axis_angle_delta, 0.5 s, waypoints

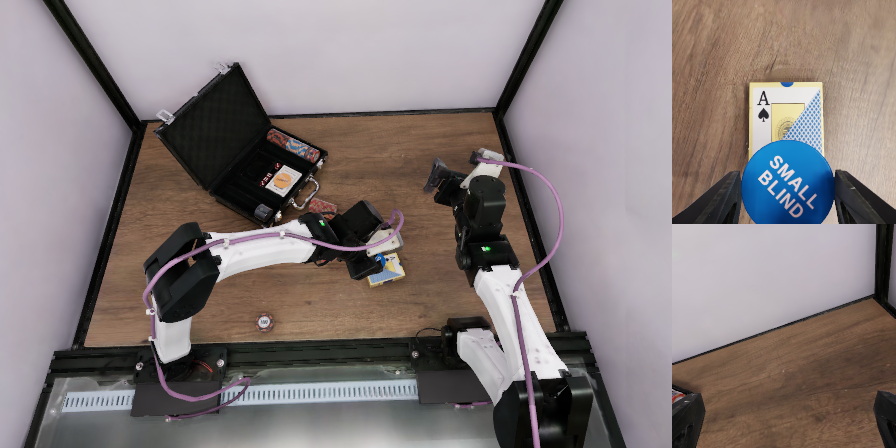R 330 -310 260, 97 -7 -25, -14 -95 -29, 89. L 204 -137 91, 12 -52 -85, -97 -24 1, 48. Camera -162 -44 923, 49 -1 -87, -4 -100 -1

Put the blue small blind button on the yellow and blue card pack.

left position: 0.7 -2.6 -2.4; rotation: -0.70 -0.58 0.42 1.1; gripper: 3.6
